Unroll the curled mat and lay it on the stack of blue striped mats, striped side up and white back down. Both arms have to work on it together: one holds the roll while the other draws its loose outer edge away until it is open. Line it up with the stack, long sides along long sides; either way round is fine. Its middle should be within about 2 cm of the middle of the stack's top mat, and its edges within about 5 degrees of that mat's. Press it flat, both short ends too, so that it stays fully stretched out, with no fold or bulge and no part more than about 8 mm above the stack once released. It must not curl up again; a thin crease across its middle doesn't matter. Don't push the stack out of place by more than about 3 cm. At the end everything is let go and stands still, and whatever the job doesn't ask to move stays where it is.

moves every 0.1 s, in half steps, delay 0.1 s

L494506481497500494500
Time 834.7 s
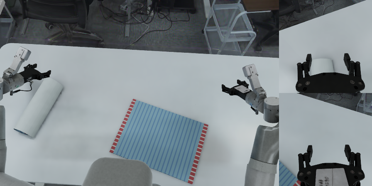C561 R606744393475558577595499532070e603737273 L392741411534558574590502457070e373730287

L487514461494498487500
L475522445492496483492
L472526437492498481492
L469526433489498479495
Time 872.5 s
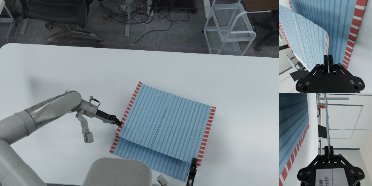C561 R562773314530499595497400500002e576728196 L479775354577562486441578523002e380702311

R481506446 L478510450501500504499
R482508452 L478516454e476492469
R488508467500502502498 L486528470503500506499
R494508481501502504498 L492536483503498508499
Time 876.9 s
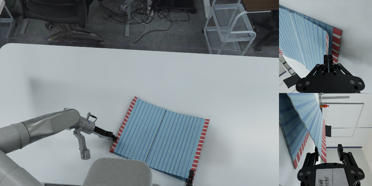C561 R558776302531500595500400500046e573723192 L475788343571570488434571525002e376703306

R500500500500500500511
hold
hold
hold
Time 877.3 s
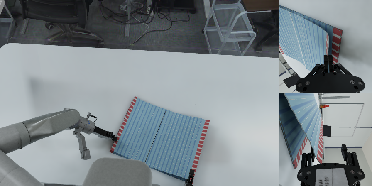C561 R558776302531500595500400500057e573722192 L475788343571570488434571525002e376703306

hold
R494500487500500500509
R491500475500500500509
R484502452500500500507
R480502436
R489508457490492501495 L502500500500500500514
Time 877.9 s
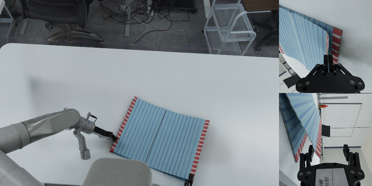C561 R555775294530500596500400500065e575718191 L475788343571570488434571525002e376703306

R498510488484482502495 L500500500500500500506
R508504517482472502489 L500500500500500500506
R511506527480468503492e615450564
R512502533480466503488e623446583 L502500500500500500506
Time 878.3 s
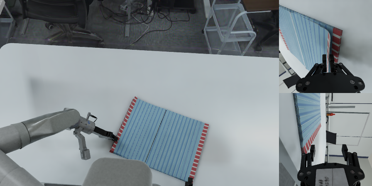C561 R556777295515512598502401512055e586710198 L475788343571570488434571525008e376703306

R510502535480464503492 L500500500500500500505
R508502533480466501487 L498498500500500500506
R510504531479466497491 L496496501
R494510535475454493487e599446867 L490492503
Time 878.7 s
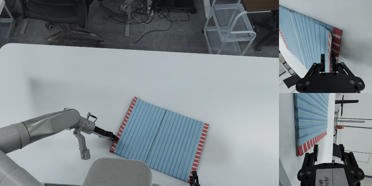C561 R560778301499523597503403523041e607699227 L475788343571570488434571525015e375703306

R505510540470448488492e532406815 L488488503
R534502546473450479488e484366744 L488486503
R540494547479456478491e456362663 L488486503
R525496541482462484487 L496488502502500502500
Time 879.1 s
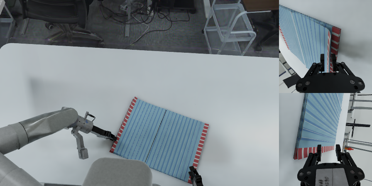C561 R561780308472542586488409540027e613686269 L472786343571570488434571525015e374702305

R517502536483466490491 L502490502
R519504536484466488488e474412473 L516490498502500504494
R521500538486468486492e491424427 L522492497503498506494
R520492534497484490494 L520492496502500504495
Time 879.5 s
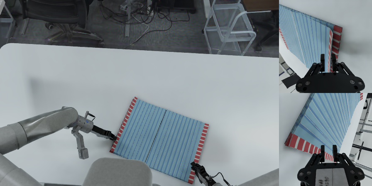C561 R563783313456557569471418549013e607669275 L474784343568572489432568525011e375701305

R516492530499486492494 L518494496502502504500
R510502519491484493495 L516496498
R515498524495484493500e498484466 L518494496502500502500
R511496523497486494500 L512496498502500504500
